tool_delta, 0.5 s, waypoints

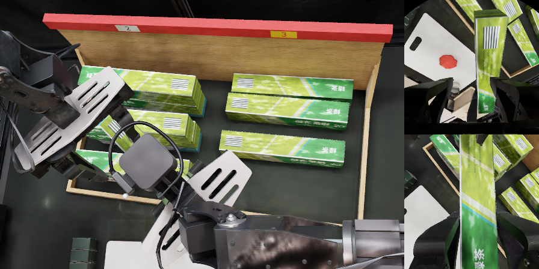R -157 598 115, -44 80 41, 69 1 72, 34. L -230 550 150, 17 97 -19, 75 0 66, 52. Camera 850, -20 93 30, 98 21 0

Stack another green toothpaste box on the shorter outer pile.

R521471507493503507489 L500500500500500500501
